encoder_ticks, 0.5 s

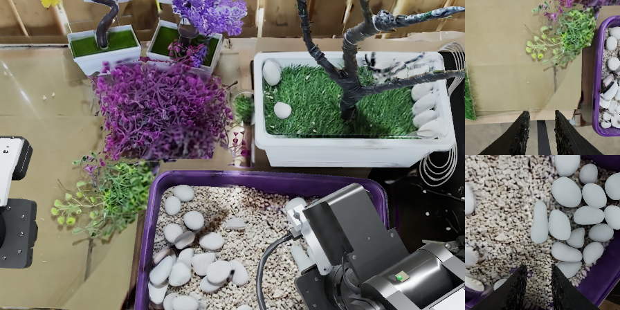R joints 30 71 39 -39 2 2, 221 -109 69, 29 13 -95, 46 -89 2, 25. L joints 7 68 58 -61 8 9, 252 240 162, 34 -9 -94, -7 -100 7, 26. Camera 36 6 762, 46 0 -89, 0 -100 0
2390,2857,2493,1602,2069,2068,25,2131,2818,2706,1358,2134,2149,26

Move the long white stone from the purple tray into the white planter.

2388,2866,2496,1611,2054,2072,25,2130,2806,2712,1351,2158,2146,26
